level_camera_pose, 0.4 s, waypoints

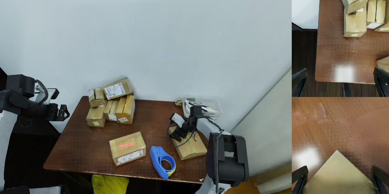R 186 735 428, -48 82 32, 54 -2 84, 97. L -390 487 356, 1 88 48, 100 0 -1, 98. Camera 791, 1 72 69, 100 -1 0
R547684357452582532554498584097 L402622339501588548600500499098

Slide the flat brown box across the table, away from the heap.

R555683350464586536570499571097
